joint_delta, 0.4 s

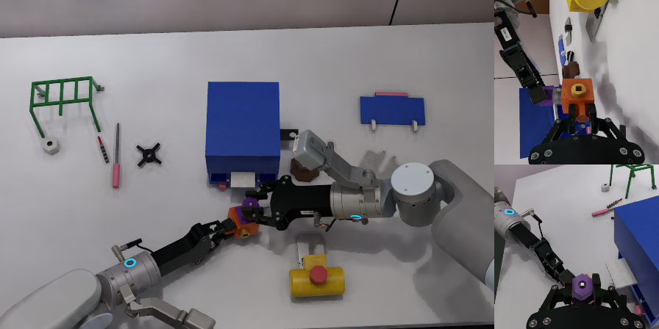R joints 78 40 -108 -70 83 -4 45, 517 -66 93, 19 91 -36, 94 -28 -21, 24. L joints -53 45 88 -88 27 -11 7, 493 -22 46, 47 -85 -24, -17 18 -97, 16. Camera 114 -25 1039, 45 -4 -89, -9 -100 0

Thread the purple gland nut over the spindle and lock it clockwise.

R499502500499500499501476 L499497499501500497503484
